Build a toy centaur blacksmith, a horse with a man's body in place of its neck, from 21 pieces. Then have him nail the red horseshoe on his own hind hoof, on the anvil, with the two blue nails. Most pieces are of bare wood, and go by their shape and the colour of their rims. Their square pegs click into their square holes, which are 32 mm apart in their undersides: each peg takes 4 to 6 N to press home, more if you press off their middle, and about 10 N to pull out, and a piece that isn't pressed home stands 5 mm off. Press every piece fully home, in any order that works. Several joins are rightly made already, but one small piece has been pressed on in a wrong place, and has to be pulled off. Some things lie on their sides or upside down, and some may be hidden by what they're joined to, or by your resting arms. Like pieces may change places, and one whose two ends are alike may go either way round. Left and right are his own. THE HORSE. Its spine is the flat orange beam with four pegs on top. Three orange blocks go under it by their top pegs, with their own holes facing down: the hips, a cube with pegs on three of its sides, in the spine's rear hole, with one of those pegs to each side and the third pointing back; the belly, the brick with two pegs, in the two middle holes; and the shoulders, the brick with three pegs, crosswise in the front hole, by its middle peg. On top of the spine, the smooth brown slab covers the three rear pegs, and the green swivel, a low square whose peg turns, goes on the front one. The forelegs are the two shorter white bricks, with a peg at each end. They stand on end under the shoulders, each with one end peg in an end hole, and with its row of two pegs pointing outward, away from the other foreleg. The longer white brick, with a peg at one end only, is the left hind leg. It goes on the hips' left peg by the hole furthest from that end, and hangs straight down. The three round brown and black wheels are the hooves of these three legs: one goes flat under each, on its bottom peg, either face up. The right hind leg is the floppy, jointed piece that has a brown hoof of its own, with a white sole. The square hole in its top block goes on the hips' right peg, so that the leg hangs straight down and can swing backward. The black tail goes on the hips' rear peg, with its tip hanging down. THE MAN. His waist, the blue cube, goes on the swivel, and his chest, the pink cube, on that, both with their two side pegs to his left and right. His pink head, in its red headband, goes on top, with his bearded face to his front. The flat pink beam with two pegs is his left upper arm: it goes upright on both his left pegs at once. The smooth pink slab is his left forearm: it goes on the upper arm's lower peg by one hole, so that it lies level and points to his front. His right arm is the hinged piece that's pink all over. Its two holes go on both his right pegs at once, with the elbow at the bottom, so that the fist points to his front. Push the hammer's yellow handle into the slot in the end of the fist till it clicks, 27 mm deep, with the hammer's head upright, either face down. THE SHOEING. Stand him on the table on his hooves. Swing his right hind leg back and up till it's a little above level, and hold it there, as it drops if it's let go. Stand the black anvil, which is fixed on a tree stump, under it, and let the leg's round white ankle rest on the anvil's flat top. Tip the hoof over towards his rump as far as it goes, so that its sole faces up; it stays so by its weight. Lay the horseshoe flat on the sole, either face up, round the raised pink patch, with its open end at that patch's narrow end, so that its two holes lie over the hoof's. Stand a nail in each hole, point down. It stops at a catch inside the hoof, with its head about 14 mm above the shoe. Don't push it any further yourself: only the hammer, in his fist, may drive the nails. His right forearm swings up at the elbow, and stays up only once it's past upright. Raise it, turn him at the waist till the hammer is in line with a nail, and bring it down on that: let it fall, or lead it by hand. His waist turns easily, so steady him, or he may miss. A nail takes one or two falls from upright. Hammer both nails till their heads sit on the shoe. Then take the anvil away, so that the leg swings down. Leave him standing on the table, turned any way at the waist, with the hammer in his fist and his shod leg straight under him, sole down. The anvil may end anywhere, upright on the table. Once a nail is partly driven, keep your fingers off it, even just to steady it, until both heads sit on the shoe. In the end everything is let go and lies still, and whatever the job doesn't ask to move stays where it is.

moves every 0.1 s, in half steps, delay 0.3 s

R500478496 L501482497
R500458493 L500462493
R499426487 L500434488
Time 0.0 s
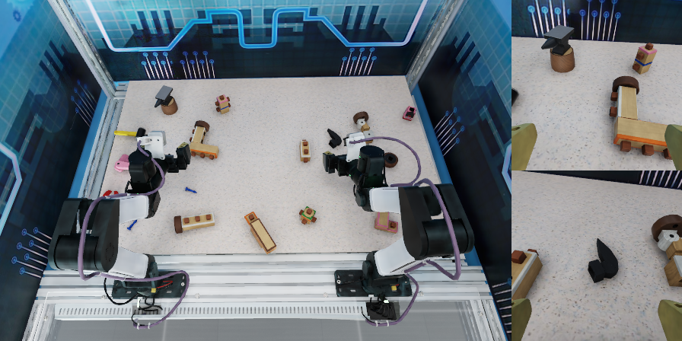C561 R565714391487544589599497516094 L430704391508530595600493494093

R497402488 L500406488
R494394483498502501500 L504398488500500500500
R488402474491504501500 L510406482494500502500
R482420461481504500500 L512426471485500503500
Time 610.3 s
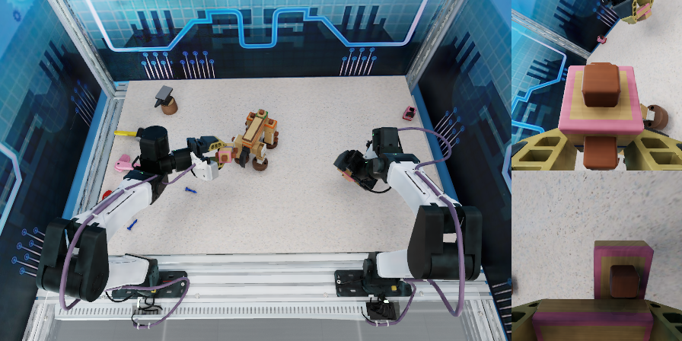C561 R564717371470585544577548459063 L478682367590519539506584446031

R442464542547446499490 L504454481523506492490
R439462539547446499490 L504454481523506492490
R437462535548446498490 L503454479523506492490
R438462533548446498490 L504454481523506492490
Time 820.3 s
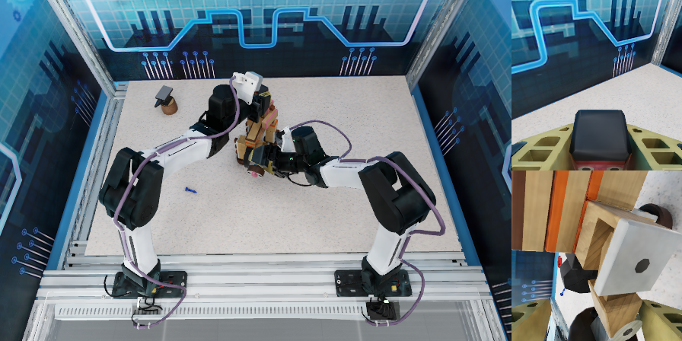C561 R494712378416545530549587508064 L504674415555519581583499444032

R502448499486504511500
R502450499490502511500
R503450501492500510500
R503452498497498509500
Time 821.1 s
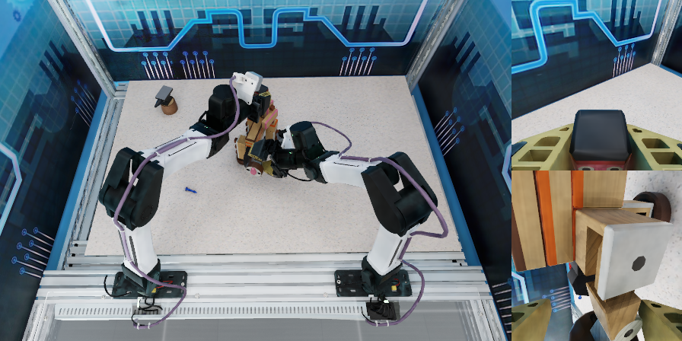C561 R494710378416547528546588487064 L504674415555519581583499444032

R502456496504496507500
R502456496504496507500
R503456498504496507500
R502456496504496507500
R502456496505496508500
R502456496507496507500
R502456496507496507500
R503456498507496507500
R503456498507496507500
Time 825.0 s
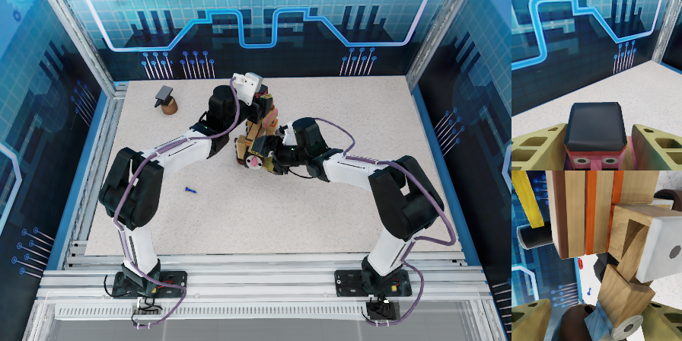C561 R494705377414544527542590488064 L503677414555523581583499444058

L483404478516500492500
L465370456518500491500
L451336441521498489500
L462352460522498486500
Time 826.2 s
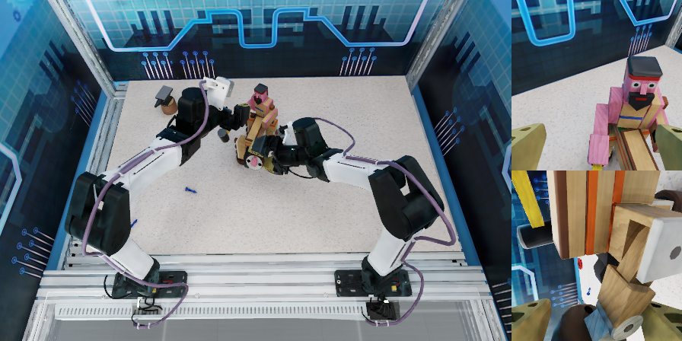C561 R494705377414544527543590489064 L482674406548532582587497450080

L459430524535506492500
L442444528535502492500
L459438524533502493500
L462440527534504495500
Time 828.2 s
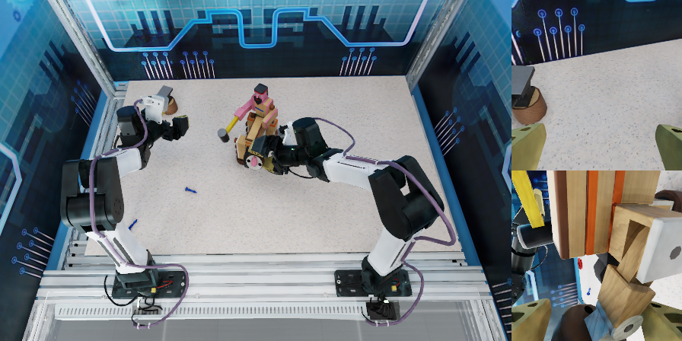C561 R494705377414544527543590489064 L433698415537534587593494463080

L447464543531506508500
L433470548531504508500
L445458547531504508500
L447456551534504509500
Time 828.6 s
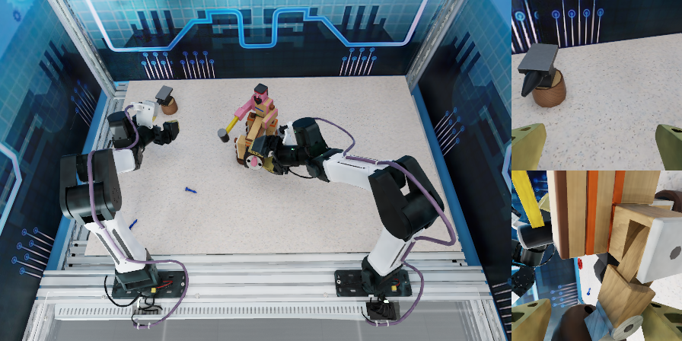C561 R494705377414544527543590489064 L423706416534536587594493466080

L450454556535506511500
L445460559534506512500
L446462553532504513500
L464452544532506513500
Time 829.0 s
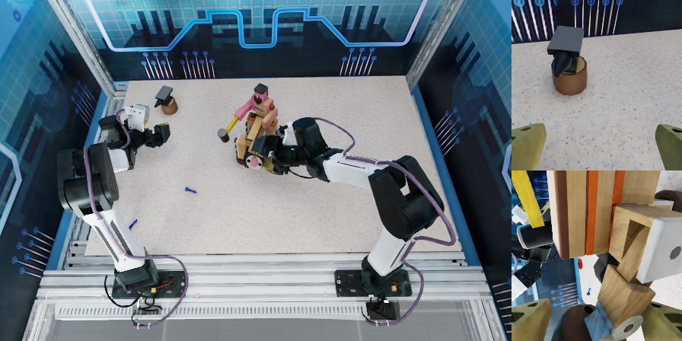C561 R494705377414544527543590489064 L414711418532536587595492468080

L485444550533508510500
L496442557533508510500
L498442560531506511500
L502446556530506509500
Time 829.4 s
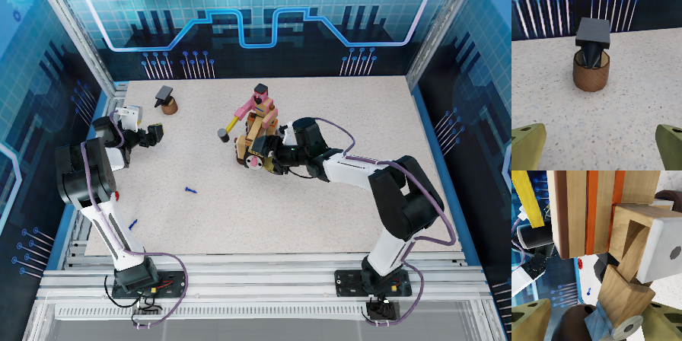C561 R494705377414544527543590489064 L408715421531536588595493470080

L501446554530506509500
L504448554527506509500
L506448553527504509500
L506448553527504509500
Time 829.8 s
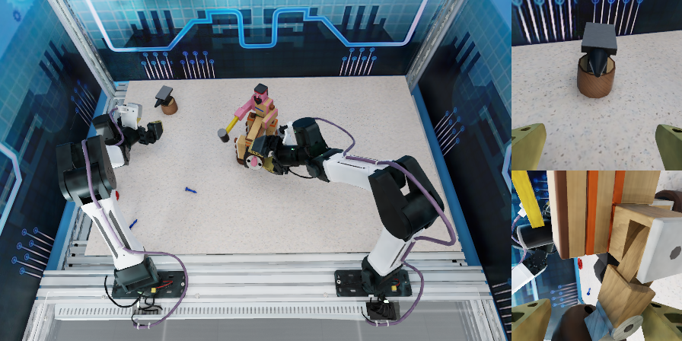C561 R494705377414544527543590489064 L407716425531535589595494469080

L502450548527502509500
L498450544526502507500
L494446539526500507500
L494444539527500509500
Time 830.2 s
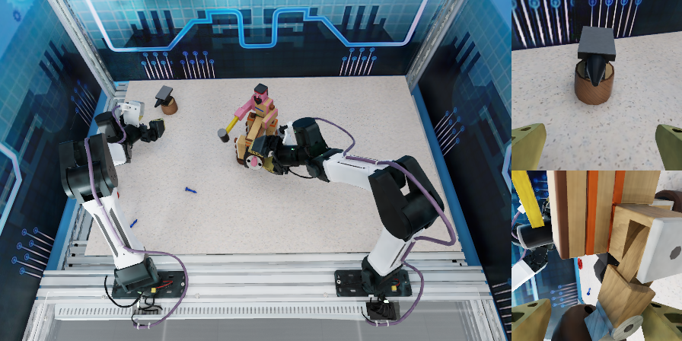C561 R494705377414544527543590489064 L408716427532534588594495468080

L494444539527500509500
L494442539527502509500
L494444539527502509500
L494442539527502509500
L496444538526502507500
L496444538526502507500
L496444538526502507500
L495444537526502507500
L496444538527502509500
L497450533524502508500
L498458527521502508500
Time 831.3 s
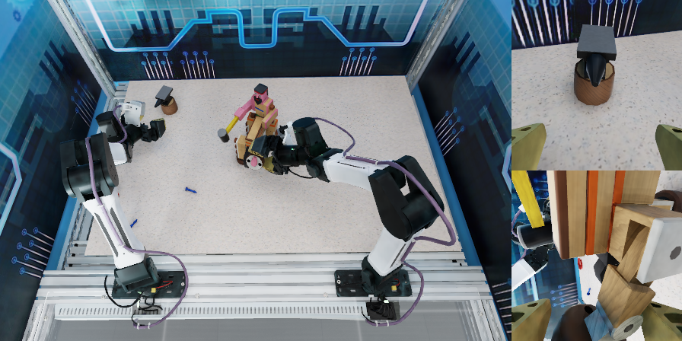C561 R494705378414544527543590489064 L408716428532534588594495468080

L498460527520502506500
L498460527520502506500
L498458527520502506500
L498458527520502506500
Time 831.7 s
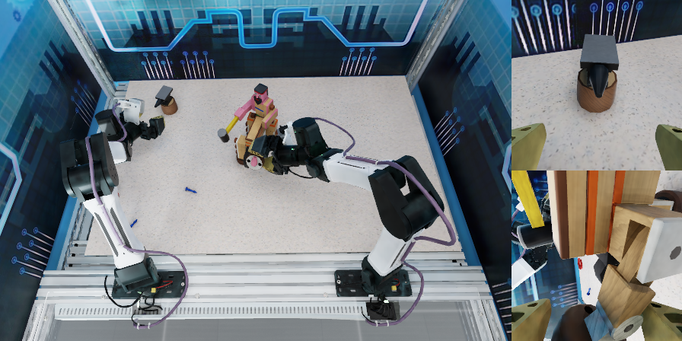C561 R494705378414544527543590489064 L408715429532532589595496468080

L497458525520502506500
L497458525520502506500
L497458525520502506500
L497458525520502506500
L497458525520502506500
L500462522518502505500
L501472513515502505500
L503484508508502502500
L503492505
L502494503
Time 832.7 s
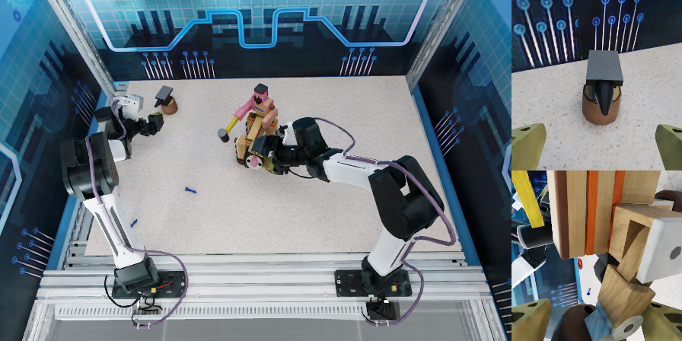C561 R494705378414544527543590489064 L407711432531528591595500467080

L504494502
L504494502
L504494502
L502494503
L509492506
L513488509
L517492520
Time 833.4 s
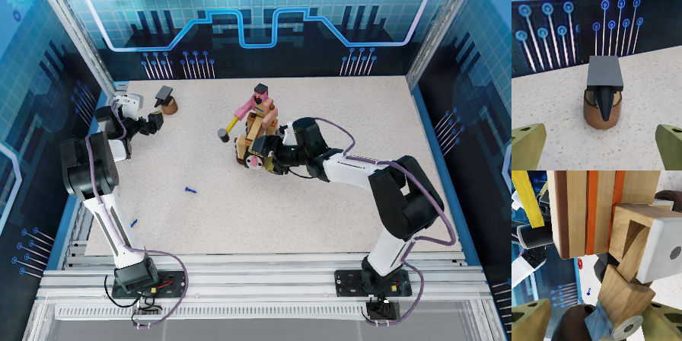C561 R494705378414544527543590489064 L407710432531526591594501467080

L514498529
L511506536
L508514535
L507516533
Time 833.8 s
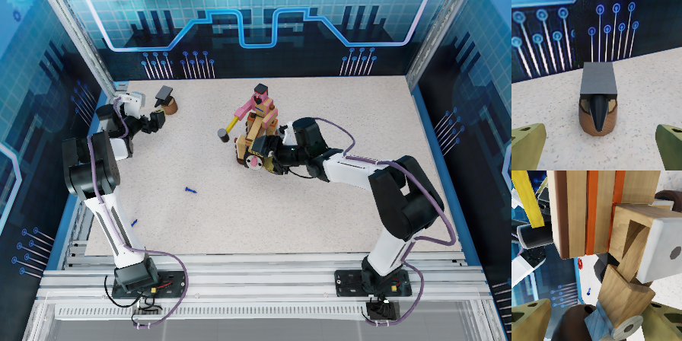C561 R494705378414544527543590489064 L410709434533525591594502465080

L507514533496496498500
L502512522494496499500
L500514519494494499500
L499518517492494498500
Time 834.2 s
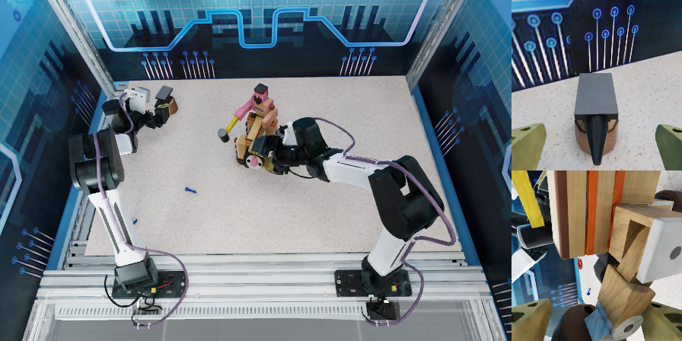C561 R494705378414544527543590489064 L412710440534523591593503464080

L501522521492494498500
L501522513491496497500
L499524510491496497500
L499522510491496497500
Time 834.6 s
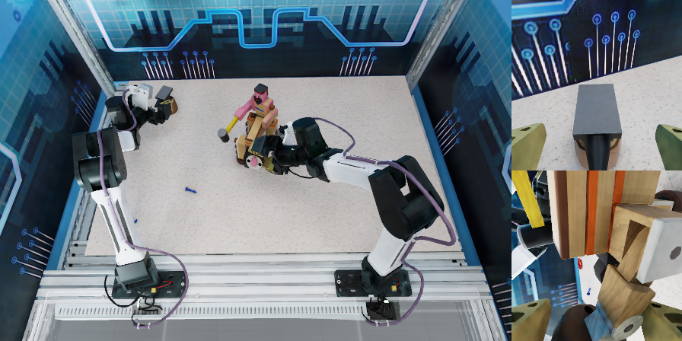C561 R494705378414544527543590489064 L414709443534522591593504464080

L500522514491494497500
L503522515489496498500
L502522511489496498500
L498522504489496498500
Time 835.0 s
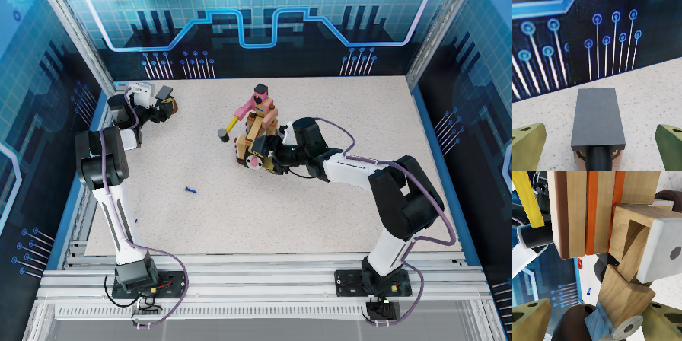C561 R494705378414544527543590489064 L415710446534521591593504464080

L494522499489494498500
L493522500489494498500
L493522500489494498500
L494522499491496497500
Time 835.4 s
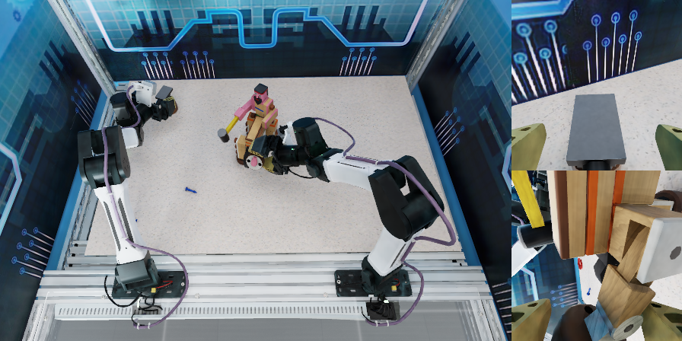C561 R494705378414544527543590489064 L416710447535522591593504464080

L494520499492496498500
L494520499492496498500
L494518499492496498500
L494518499492496498500
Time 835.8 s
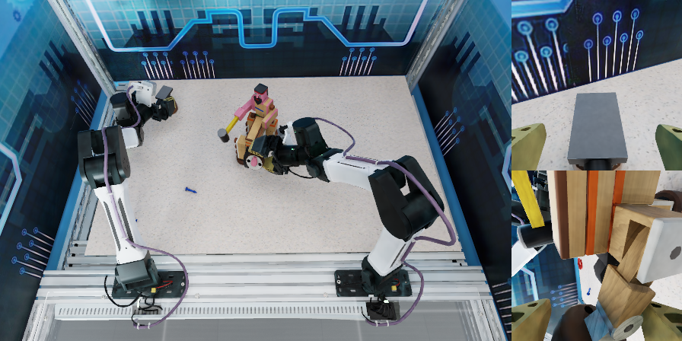C561 R494705378414544527543590489064 L415710447534522591593504464080

L494518499492496498500
L494518499492496498500
L494518499492496498500
L494516499492496498500
L497514499494498499500
L497508499
hold
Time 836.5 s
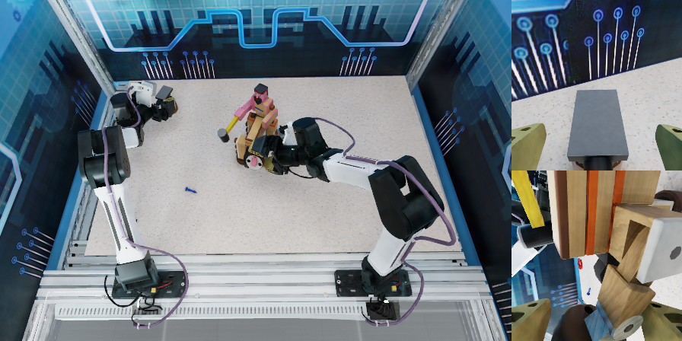C561 R494705378414544527543590489064 L415711447533523591594503465080

hold
hold
hold
L498500501499498498460
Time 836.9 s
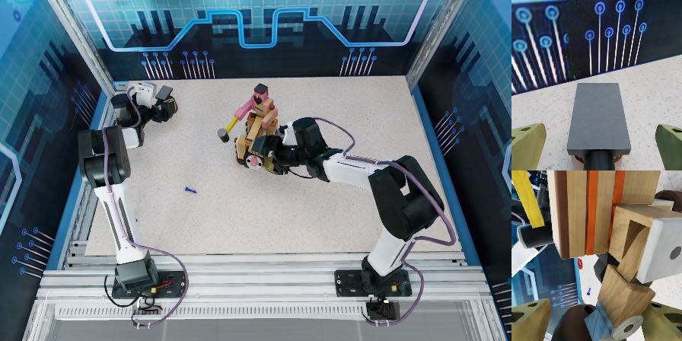C561 R494705378414544527543590489064 L415713447533525591594502465080

L498500501499498498460
L498500501500498500462
L500500500500500500482
L500500500500500500485
L500498500500500500485
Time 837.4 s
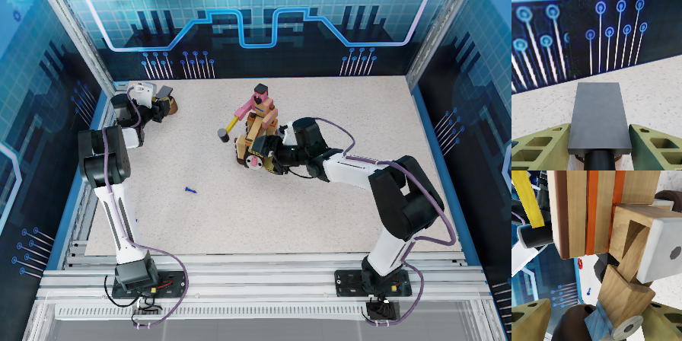C561 R494705378414544527543590489064 L415713447533525591594502466039

L500500500500500500485
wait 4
L500470493
L499442484
L504408462
L508374442
L519374422504500502490
L525376417513500506490
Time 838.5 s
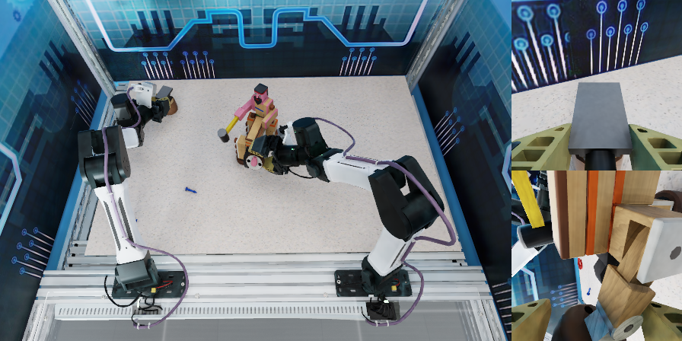C561 R494704378414544527543590489064 L415713447532527591594501466038

L529394415518500505490
L525418439518502505490
L528430439518502505490
L529428434519500507490
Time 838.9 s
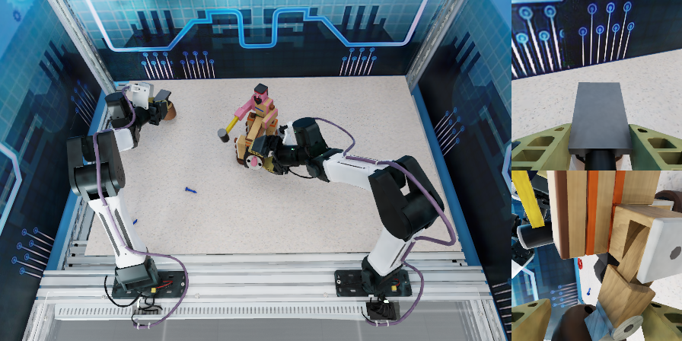C561 R494704378414544527543590489064 L417705435531534589595497468038

L533424417520500506490
L528410444526502507490
L526408448528502506490
L526416441528500506490
